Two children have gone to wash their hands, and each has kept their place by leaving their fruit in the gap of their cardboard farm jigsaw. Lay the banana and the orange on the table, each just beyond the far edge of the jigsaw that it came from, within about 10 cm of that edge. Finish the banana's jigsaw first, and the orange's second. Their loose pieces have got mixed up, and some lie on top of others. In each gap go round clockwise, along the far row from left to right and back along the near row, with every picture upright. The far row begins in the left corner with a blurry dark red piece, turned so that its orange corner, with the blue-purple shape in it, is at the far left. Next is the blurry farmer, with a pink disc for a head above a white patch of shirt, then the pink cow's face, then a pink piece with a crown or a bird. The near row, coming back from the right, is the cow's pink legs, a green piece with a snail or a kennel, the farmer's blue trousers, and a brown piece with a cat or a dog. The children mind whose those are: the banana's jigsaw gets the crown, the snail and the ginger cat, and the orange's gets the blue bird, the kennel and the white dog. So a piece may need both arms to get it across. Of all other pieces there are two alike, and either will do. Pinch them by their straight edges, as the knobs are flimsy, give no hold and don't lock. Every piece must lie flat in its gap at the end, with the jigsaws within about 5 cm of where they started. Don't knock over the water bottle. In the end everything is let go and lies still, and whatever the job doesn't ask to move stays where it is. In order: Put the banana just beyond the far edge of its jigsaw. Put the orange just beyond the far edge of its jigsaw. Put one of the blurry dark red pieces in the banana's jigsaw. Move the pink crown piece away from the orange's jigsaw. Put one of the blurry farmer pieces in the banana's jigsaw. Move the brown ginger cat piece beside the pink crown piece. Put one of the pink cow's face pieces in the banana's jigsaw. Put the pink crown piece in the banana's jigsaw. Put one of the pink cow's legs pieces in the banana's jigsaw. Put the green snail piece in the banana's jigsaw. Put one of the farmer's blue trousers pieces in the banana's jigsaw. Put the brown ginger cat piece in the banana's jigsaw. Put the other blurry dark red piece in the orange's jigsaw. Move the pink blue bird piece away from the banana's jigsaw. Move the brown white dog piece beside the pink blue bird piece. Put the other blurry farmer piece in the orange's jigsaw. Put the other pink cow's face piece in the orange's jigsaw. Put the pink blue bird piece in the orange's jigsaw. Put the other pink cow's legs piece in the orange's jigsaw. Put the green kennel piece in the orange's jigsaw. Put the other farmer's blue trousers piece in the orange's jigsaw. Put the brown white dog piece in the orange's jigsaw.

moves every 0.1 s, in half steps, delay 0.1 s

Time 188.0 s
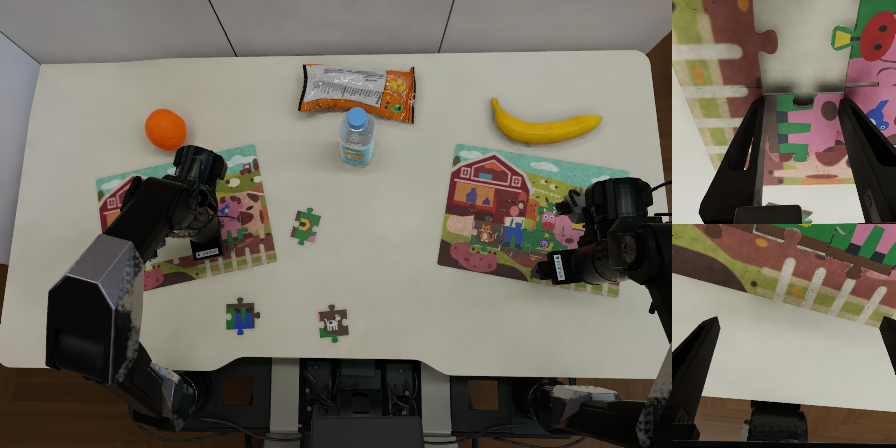C578 R587698272500600500599500511097 L440711289500600500478500598044

hold
hold
L500500500500500500514
L500500500500500500509
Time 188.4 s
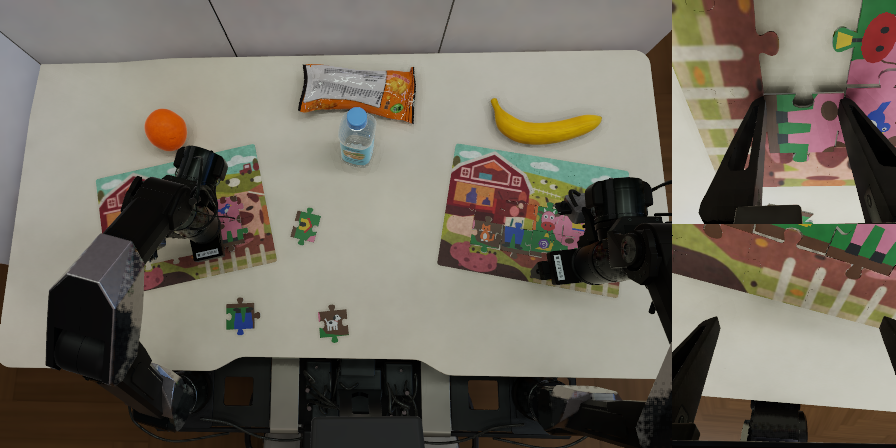C578 R587698272500600500599500511097 L440711288500600500478500598046

hold
hold
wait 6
L500480500
L500460500
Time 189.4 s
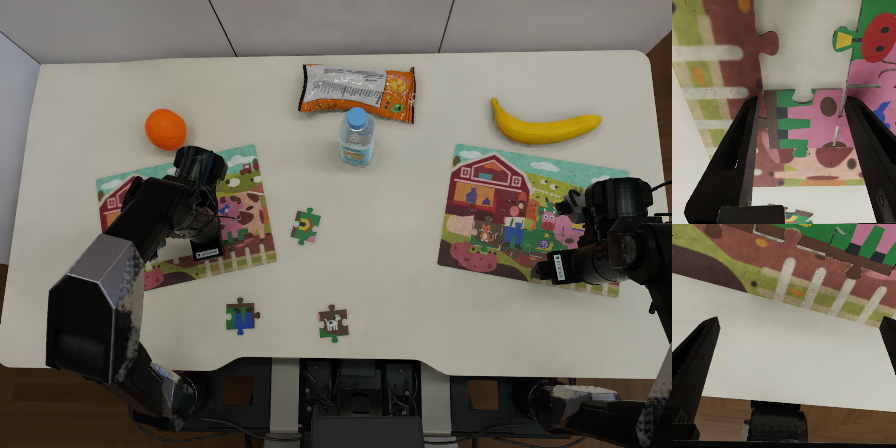C578 R587698272500600500599500511097 L440711288500600499478501598053

L500466502502548498500
L500482502502594498500
L498494500502608500500
L498498500500610500500
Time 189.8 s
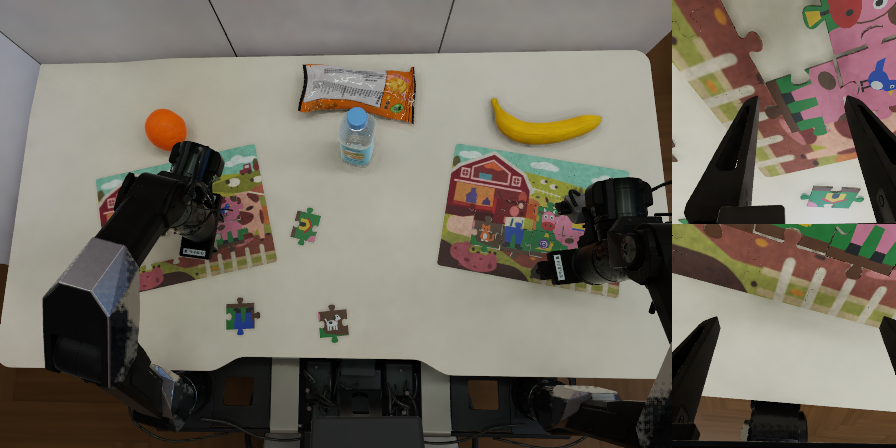C578 R587698272500600500599500511097 L440707288500600499523501597053

L518498501500578500500
L541498501500546500500
L557500500500542502500
L561500499500542500500
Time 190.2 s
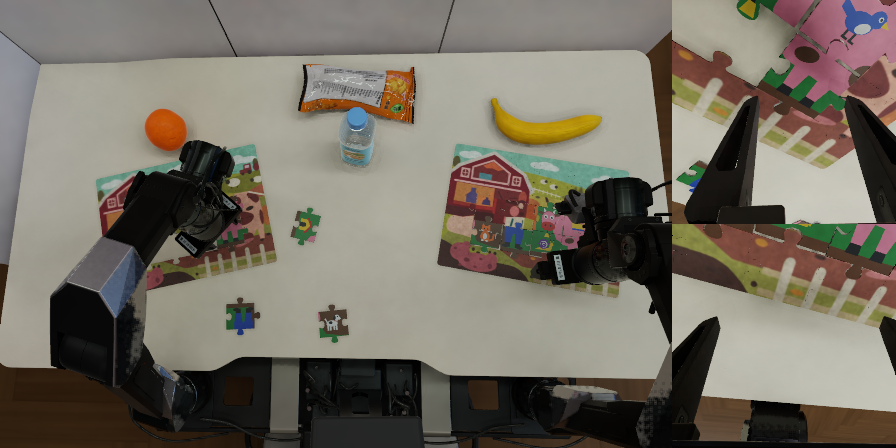C578 R587698272500600500599500511097 L443706289501600499565500576053

L561500501500540500500
L561500501500540500500
L561502499500542500500
L561502499500540502500
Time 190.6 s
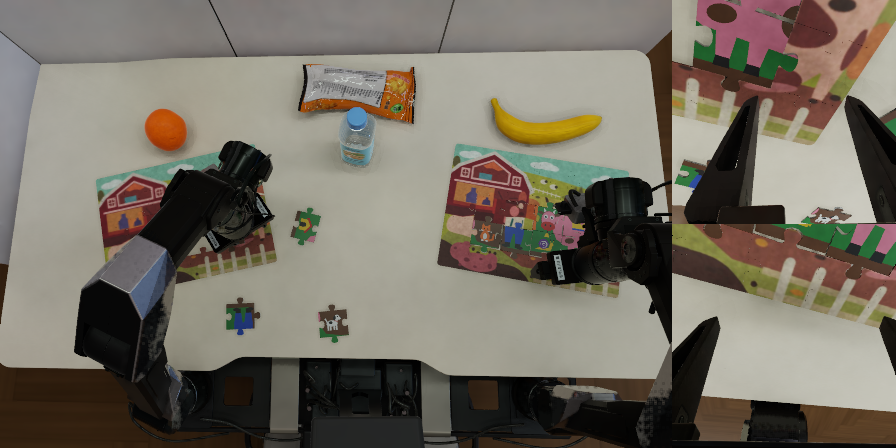C578 R587698272500600500599500511097 L456706289501600500586499552053

L561502499498540502500
L561502501498542500500
L555506500498540500500
L549506499500534500500
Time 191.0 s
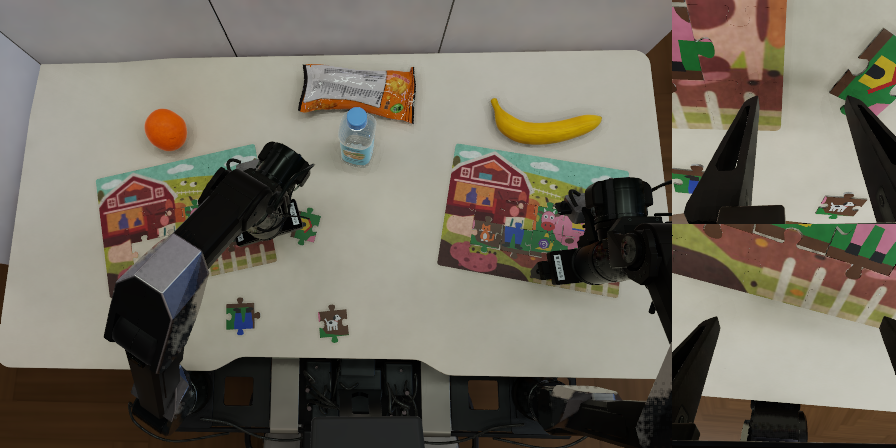C578 R587698272500600500599500511097 L468706289501600500597499526053

L534506498500524502500
L526504499500524502500
L522504500498526500500
L520504500500524500500
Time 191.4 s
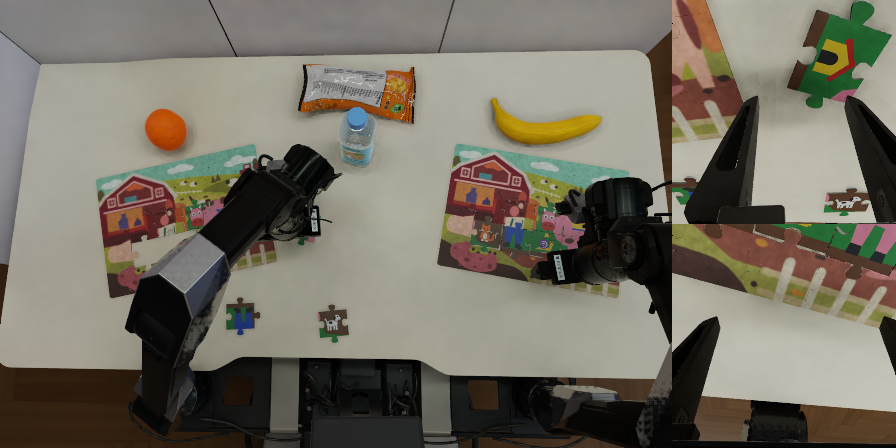C578 R587698272500600500599500511097 L475707289501600500600499506053

L512504500500514502500
L510504500500518500500
L511504502500526500500
L511506502500524500500
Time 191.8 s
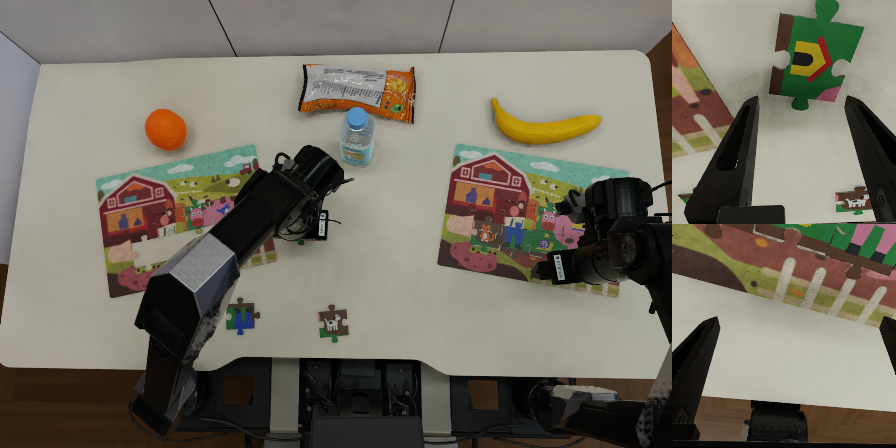C578 R587698272500600500599500511097 L478708289501600500600499492053

L508510501500522500500
L504512499500522502500
L502508500500514500500
L500504500
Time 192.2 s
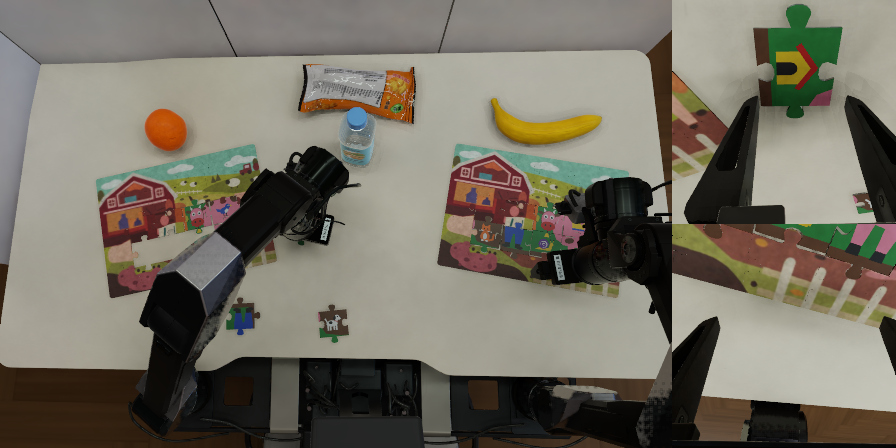C578 R587698272500600500599500511097 L479709289501600500597499477053

hold
hold
hold
L494504503
L492510503
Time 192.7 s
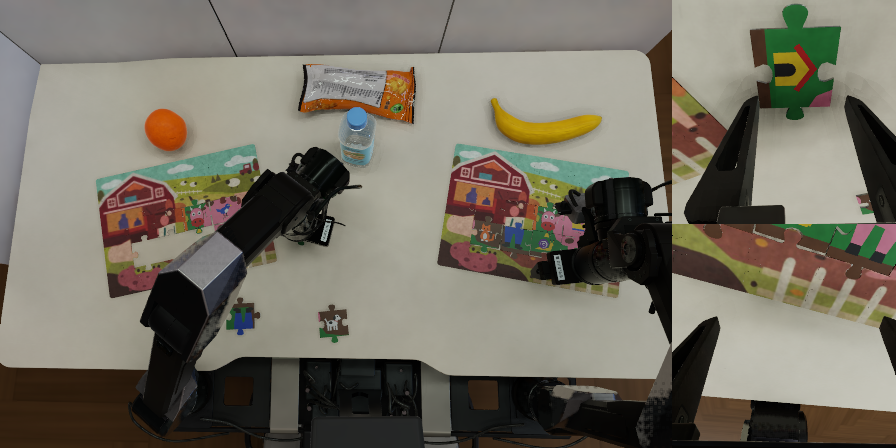C578 R587698272500600500599500511097 L479710289501600499597499475053

L492508503502498500500
L494508503
L496510503
L498506500500498500485
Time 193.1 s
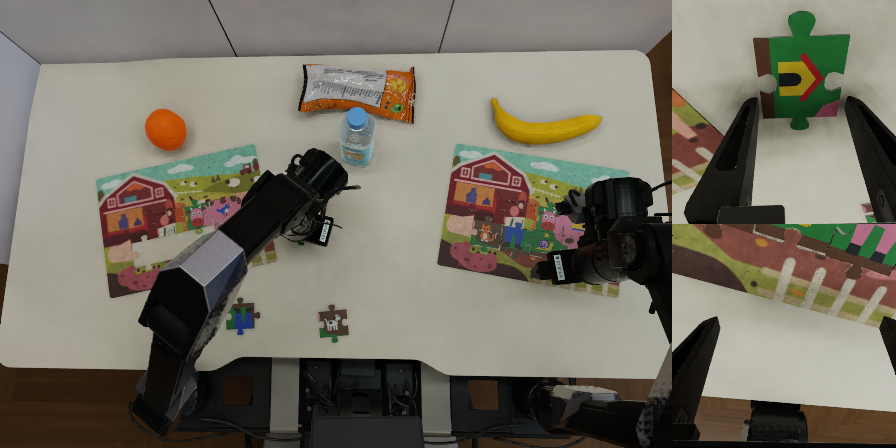C578 R587698272500600500599500511097 L479712289501600500597499475053

L498502500500498500485
L498502500500498500491
L498502500500500500495
L498502500500500500495
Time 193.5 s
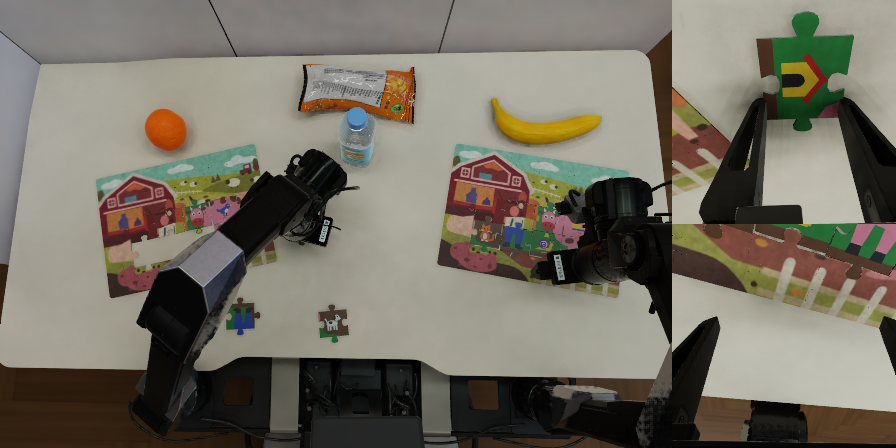C578 R587698272500600500599500511097 L478712289501600500597499476044

L498502500500500500495
L498492500500500500505
L498480500
L498482500498452500500
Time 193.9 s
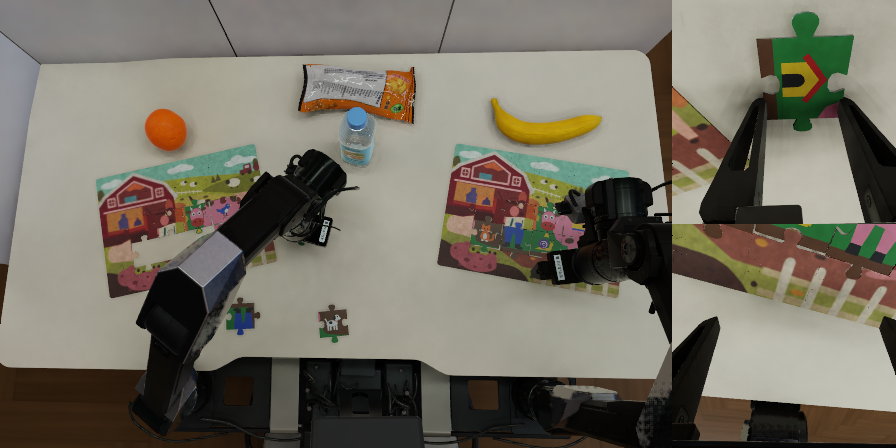C578 R587698272500600500599500511097 L478712289501600500597500476044

L501488504500404500500
L500498502500390500500
L500498500500390500500
L477496498500422500500
